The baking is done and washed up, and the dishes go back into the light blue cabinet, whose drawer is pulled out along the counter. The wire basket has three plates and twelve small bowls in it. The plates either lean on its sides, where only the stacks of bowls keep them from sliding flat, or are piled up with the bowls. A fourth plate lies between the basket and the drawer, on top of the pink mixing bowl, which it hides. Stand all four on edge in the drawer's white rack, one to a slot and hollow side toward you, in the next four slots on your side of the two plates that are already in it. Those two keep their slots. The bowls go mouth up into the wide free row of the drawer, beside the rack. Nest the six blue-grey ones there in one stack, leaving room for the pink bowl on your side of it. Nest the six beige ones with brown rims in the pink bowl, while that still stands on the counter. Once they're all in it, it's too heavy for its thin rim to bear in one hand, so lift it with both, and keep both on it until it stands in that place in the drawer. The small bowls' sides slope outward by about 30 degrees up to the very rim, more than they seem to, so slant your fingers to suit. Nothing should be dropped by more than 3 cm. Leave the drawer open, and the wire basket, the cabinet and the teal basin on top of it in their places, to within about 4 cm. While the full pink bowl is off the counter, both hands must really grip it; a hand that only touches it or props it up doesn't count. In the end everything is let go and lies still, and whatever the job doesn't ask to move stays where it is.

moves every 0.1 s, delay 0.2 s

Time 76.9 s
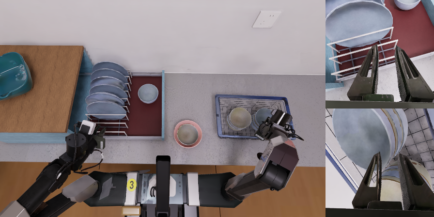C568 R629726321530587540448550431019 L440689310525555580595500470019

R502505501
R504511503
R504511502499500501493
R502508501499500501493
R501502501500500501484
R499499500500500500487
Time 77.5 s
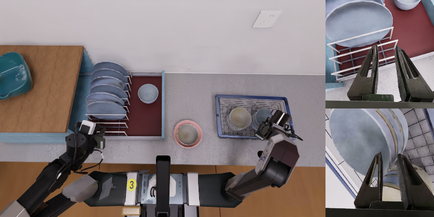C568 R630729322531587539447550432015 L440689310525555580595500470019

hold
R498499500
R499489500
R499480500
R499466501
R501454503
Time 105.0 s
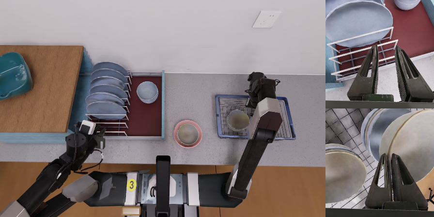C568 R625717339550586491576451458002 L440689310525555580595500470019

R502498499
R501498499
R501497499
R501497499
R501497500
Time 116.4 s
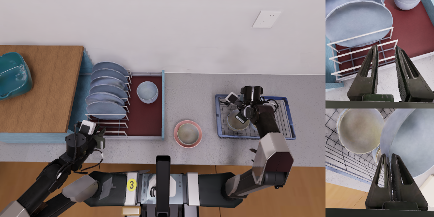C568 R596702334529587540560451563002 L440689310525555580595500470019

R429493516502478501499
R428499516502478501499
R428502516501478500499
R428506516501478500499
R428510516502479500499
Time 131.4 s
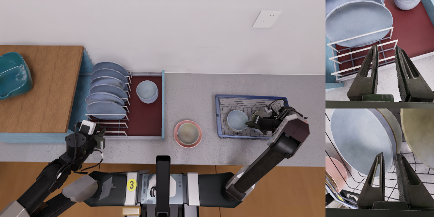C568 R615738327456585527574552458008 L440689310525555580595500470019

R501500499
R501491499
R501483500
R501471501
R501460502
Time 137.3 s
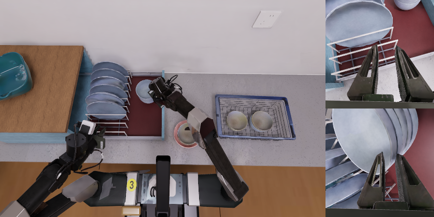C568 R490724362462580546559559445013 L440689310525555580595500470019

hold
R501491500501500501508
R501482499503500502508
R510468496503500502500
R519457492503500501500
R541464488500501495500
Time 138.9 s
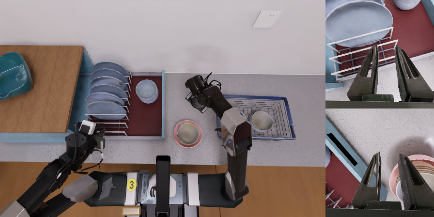C568 R545715347500596529576519437020 L440689310525555580595500470019

R571508493492504485500
R571511494492504485500
R570513495492504485500
R570515497492504484500
R569517499493504484500
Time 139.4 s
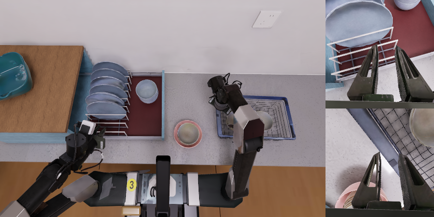C568 R579719342527595515576488436020 L440689310525555580595500470019

R568522500492503485500
R568523500491503485500
R564525501492504486500
R560528501493504488500
R540525499495503493500
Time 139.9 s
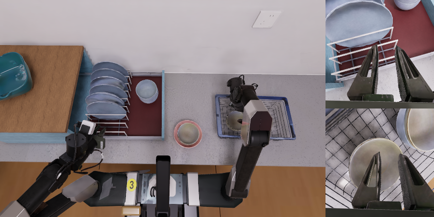C568 R611727342553585502567460438020 L440689310525555580595500470019

R524521497498503498500
R510511498
R504503499
hold
hold
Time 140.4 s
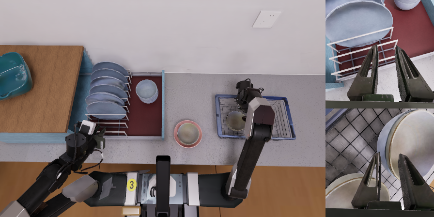C568 R625736342560580496562450439020 L440689310525555580595500470019

hold
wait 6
R504504501
R508508502500500501500
R507508501500500501492
R504507499499501501492
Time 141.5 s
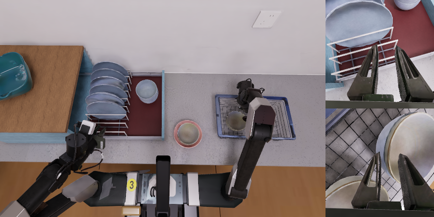C568 R626736343560580497561451438020 L440689310525555580595500470019

R500504499499500501483
R499501500500500501487
hold
hold
R499492500
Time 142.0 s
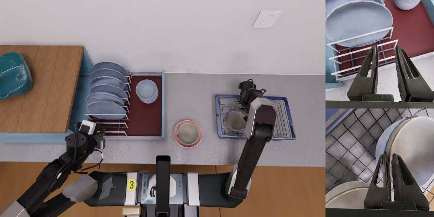C568 R628737343560580496562451438004 L440689310525555580595500470019

R499483500
R500470500
R502459501
R502453502
R502453502
R501462502
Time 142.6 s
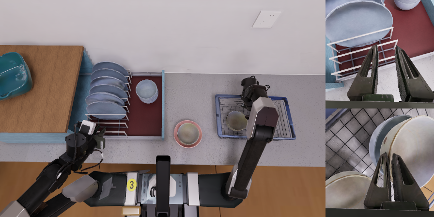C568 R627730342558581495563451439004 L440689310525555580595500470019

R501470502
R501483501
R501493501
R501498499
hold
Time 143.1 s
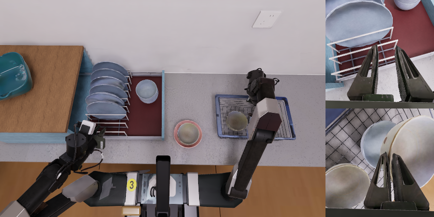C568 R627715343558581497562453438004 L440689310525555580595500470019

R501498499
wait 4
R488494496500497499497
R475489492500493499497
R454482488501488500497
R441477486502484500497
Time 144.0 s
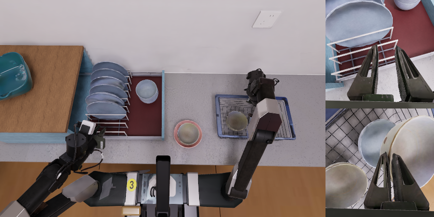C568 R626714341559580496563451440004 L440689310525555580595500470019

R435477484502482500497
R434479482502482500497
R434485481501482500497
R433488481501481500497
R432493480501480500497
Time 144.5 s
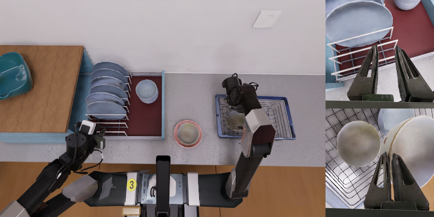C568 R599705335559580511575451456004 L440689310525555580595500470019

R432497480500480500497
R432503479500481499497
R432507480500481499497
R432513480498480499497
R433517480498480498497
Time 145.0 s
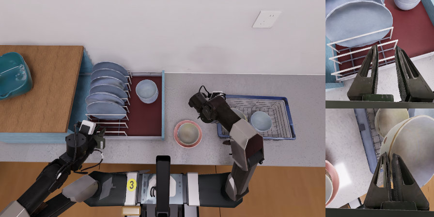C568 R568703326553579530584452477004 L440689310525555580595500470019

R434521480499481498497
R434523479499482498497
R437528480499483498497
R439532481499483498497
R460541486499489498497
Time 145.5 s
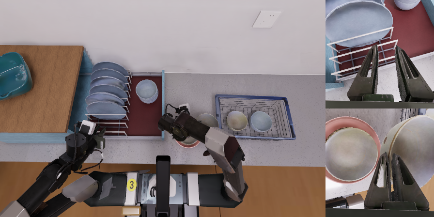C568 R538710318543579544587451502004 L440689310525555580595500470019

R479548491499494498497
R495543495499498497497
R500534497
R501519498
R500508498
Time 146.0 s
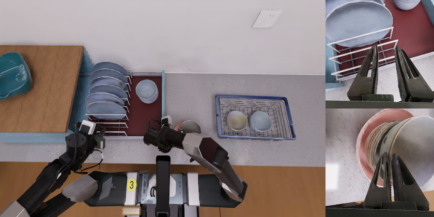C568 R524727314538578549586450513004 L440689310525555580595500470019

R500503499499499499514
R499502499499500500509
R500502499499500500505
R500502499
R500502499
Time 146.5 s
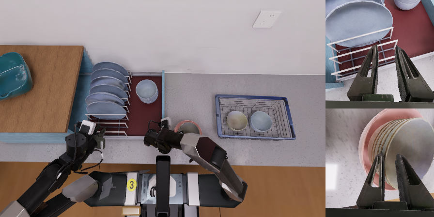C568 R524730314538578549585449514013 L440689310525555580595500470019

R500502499
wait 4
R498489497
R495477494
R507465495500502505508
R519459496499505511508
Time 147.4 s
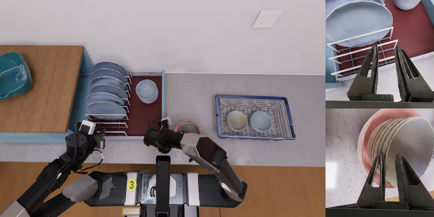C568 R524728313539578548585449514013 L440689310525555580595500470019

R543464503497509518500
R561473510497512523500
R573480514497515524500
R575482514498516525500
R576489514498517524500
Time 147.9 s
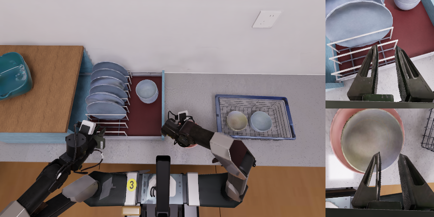C568 R540717313525589538595469508020 L440689310525555580595500470019

R576494514498518523500
R577501514498518522500
R578508515497518521500
R580516514496519522500
R582523515495520522500
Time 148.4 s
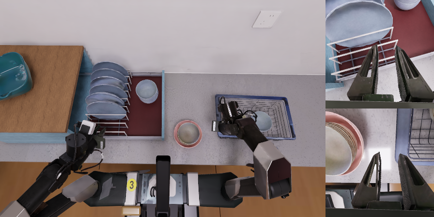C568 R572715318494596529599509490020 L440689310525555580595500470019

R583532514493519522500
R582537513491519522500
R571542511491517520500
R560545510492514518500
R532538507494508512500
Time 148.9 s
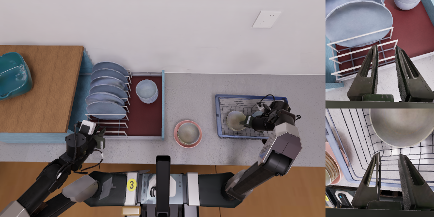C568 R602723323469591527587539470020 L440689310525555580595500470019

R510530505496504505500
R497515503
R497505502
R499501502
R499501502
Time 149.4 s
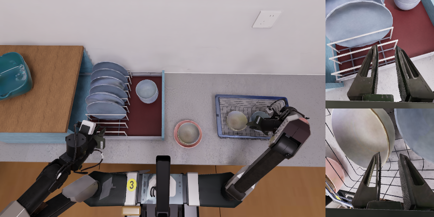C568 R616738326458587525575549456020 L440689310525555580595500470019

hold
hold
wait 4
R496506503501500502500
R493512505501500503500
R493512503500499502492
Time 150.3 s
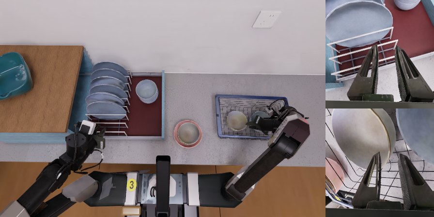C568 R616738327458587526575550457020 L440689310525555580595500470019

R496509501499499501492
R498504501500500501483
R499502500500500501487
R500500499
R501499499
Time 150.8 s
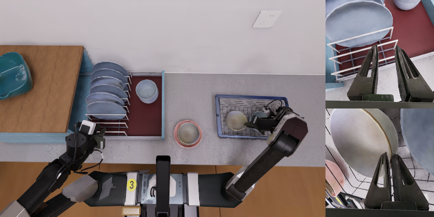C568 R614741328456586527575552458003 L440689310525555580595500470019

R501491499
R501483499
R501470501
R502460502
R502455502502500498499
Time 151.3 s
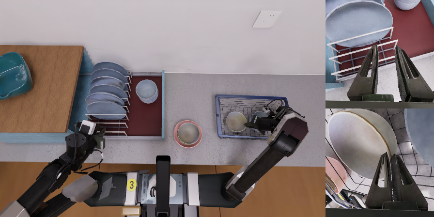C568 R613738327454585524574552457002 L440689310525555580595500470019

R502455502502501498499
R502463502
R502472501
R502484500
R502492500
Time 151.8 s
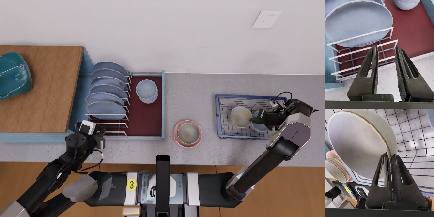C568 R613721328455586525574551457002 L440689310525555580595500470019

R501496500
R501497500
R501497500
R501497500
R500497500
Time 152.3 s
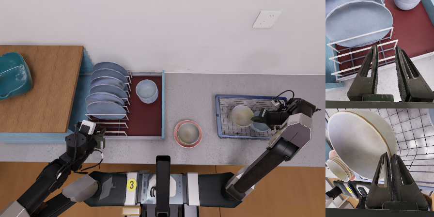C568 R614719328456586525574551457002 L440689310525555580595500470019

hold
hold
hold
hold
R489489498500495500499
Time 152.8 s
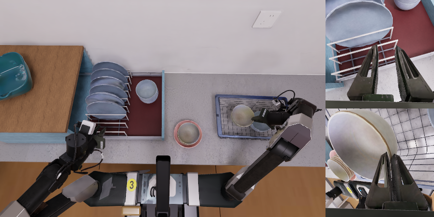C568 R614718328456586526574551457002 L440689310525555580595500470019

R479478497500491500499
R461466496502485497499
R449459495505480495499
R437460493508476494499
R434465493510474493499
R429481491506473495499
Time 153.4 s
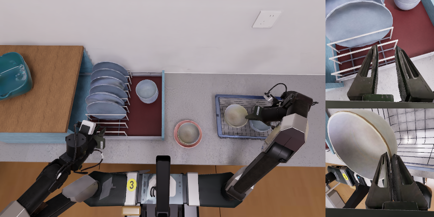C568 R599706326454587519583550475002 L440689310525555580595500470019

R427494490501472498499
R428513489493472499499
R431527490488474499499
R437541491487476498499
R443549492489477498499
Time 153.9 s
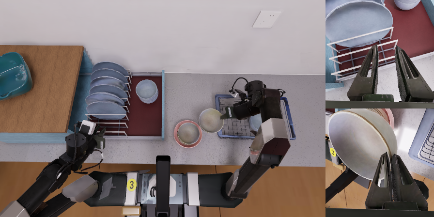C568 R566701323454589501588546514002 L440689310525555580595500470019

R462554493493485498499
R478556495495491499499
R492547496497497499499
R497538497
R499521497
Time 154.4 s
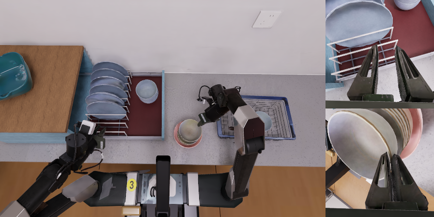C568 R547723321457588480583547530002 L440689310525555580595500470019

R499509497
R499503499499499499514
R499503499499499499511
R499503499499499499507
R500503499
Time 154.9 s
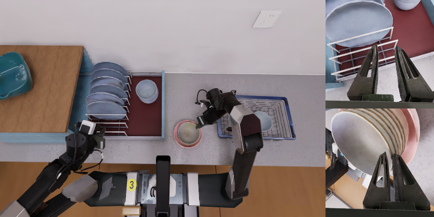C568 R547729321457588479583547530009 L440689310525555580595500470019

R500503499
R500503500
hold
hold
hold
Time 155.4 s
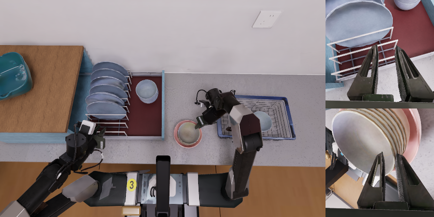C568 R546729320457588479583548530013 L440689310525555580595500470019

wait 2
R503489502
R506478503
R519469508504502496508
R531464511507504493508
R544472511512506488500
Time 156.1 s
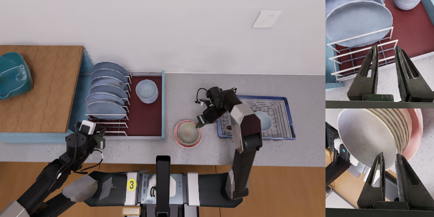C568 R548725321459588477583547531014 L440689310525555580595500470019

R553485510516508483500
R556494508517508481500
R556497507517508481500
R555501506517508482500
R556505505516508482500
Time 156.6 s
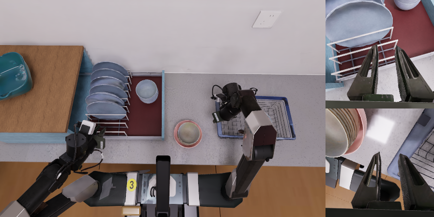C568 R571718326485599499594515530020 L440689310525555580595500470019

R556510505516509481500
R556515505516509481500
R556520503516508481500
R556523502515508481500
R552527502513508483500
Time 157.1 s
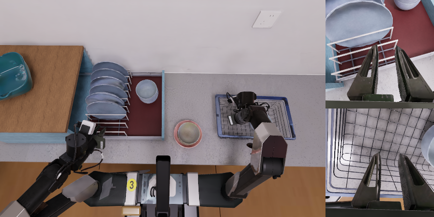C568 R598724330521594527595474517020 L440689310525555580595500470019

R549531503512508485500
R533528502506505492500
R518524499500503498500
R508512500
R504505499
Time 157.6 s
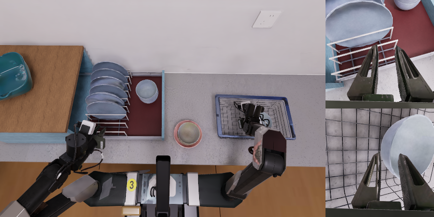C568 R619735333546579541587450500020 L440689310525555580595500470019

R502502498
R502501499
R502500499
hold
hold
hold
